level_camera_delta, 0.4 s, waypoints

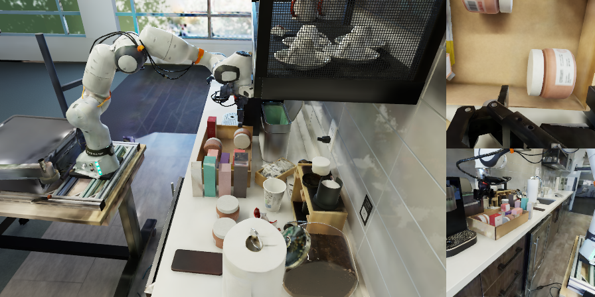R 84 702 1287, -1 100 3, 5 -3 100, 87. Camera 862, 0 55 83, 100 0 0

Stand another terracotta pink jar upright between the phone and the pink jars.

R513517524496506500501
